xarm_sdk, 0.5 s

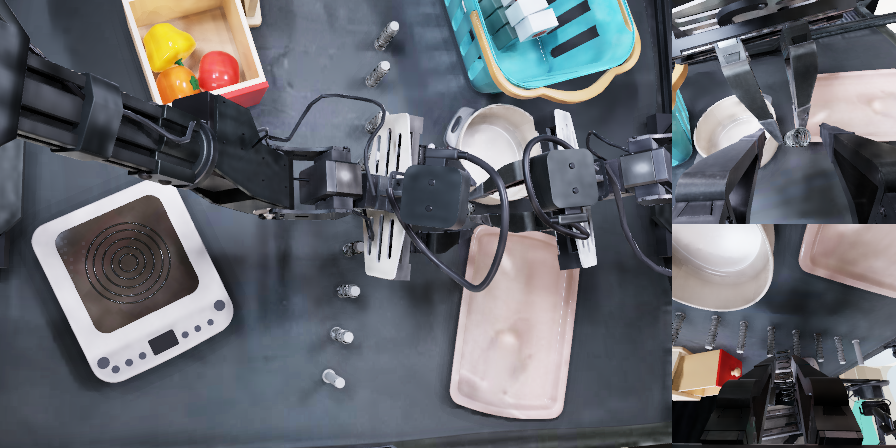R -41 -90 107, -7 64 -76, -99 -11 0, 14. L -44 -67 125, -3 -94 -34, -99 8 -13, 41. Camera -120 202 715, 10 -22 -97, -3 -97 22
right.set_servo_cartesian([-41.2, -90.2, 107.2, 180.0, 40.3, -83.8])
right.set_gripper_position(206)
left.set_servo_cartesian([-43.6, -66.6, 125.1, -158.3, -68.7, -115.1])
left.set_gripper_position(588)

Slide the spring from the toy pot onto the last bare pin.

right.set_servo_cartesian([-40.7, -90.3, 106.5, 179.9, 40.3, -83.9])
right.set_gripper_position(0)
left.set_servo_cartesian([-46.3, -66.0, 124.2, -158.2, -68.7, -115.1])
left.set_gripper_position(0)
